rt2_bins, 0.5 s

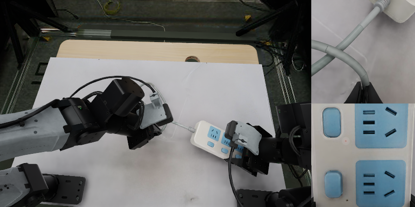R 139 -200 37, 12 52 -85, 95 -31 -5, 70. L 169 15 61, 6 -64 -77, -92 -33 21, 6. Camera 53 -5 558, 37 6 -93, 7 -100 -3

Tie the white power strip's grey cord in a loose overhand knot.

0 128 128 128 128 127 127 112 128 128 128 128 128 129 255
